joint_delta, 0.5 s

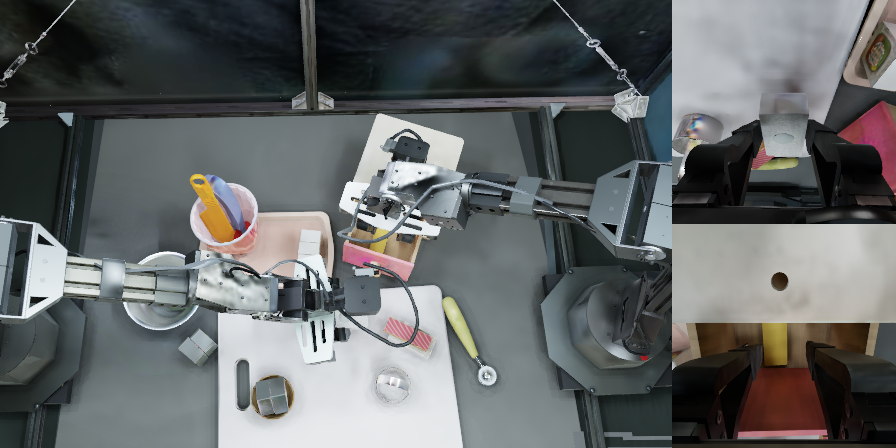R joints -23 11 17 -5 62 91, 158 -120 73, 8 -5 -100, -35 -94 2, 33. L joints 2 21 13 5 26 -7, 23 -45 59, 4 -50 -87, 100 8 0, 36. Camera -170 -17 995, 35 -2 -94, -3 -100 1

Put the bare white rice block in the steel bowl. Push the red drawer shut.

R512447439504607495499 L503441503488553517484
